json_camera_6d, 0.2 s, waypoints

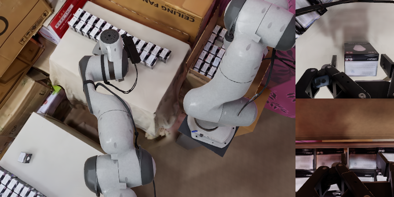R 460 -137 1475, 34 36 87, -49 86 -16, 54. L -143 -126 1366, -2 29 96, 36 90 -26, 73. Camera 1362, 0 -21 -98
{"right": {"position": [0.460, -0.137, 1.475], "rotation": [0.805, 0.370, -0.464, -0.487, 0.859, -0.160], "gripper": 0.054}, "left": {"position": [-0.143, -0.126, 1.366], "rotation": [0.934, -0.336, 0.117, 0.356, 0.897, -0.261], "gripper": 0.073}}

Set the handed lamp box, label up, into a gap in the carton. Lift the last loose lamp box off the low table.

{"right": {"position": [0.459, -0.140, 1.463], "rotation": [0.804, 0.369, -0.467, -0.487, 0.859, -0.159], "gripper": 0.054}, "left": {"position": [-0.145, -0.126, 1.353], "rotation": [0.934, -0.337, 0.117, 0.356, 0.897, -0.262], "gripper": 0.072}}
